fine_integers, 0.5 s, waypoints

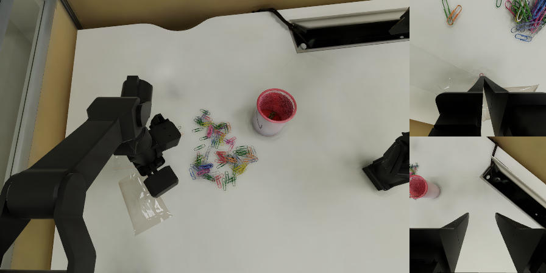R 255 -411 216, 30 15 -94, 37 -93 -2, 50. L 258 188 28, -1 1 -100, -99 -16 1, 0. Camera 49 141 598, 36 -16 -92, -43 -91 0
25478,-41080,21612,-29594,-5695,-4929,4986,25808,18848,2796,23899,-20337,-255,0

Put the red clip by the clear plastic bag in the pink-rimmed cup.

25480,-41087,21613,-29602,-5701,-4924,4961,25768,18742,1409,23932,-20296,-219,0
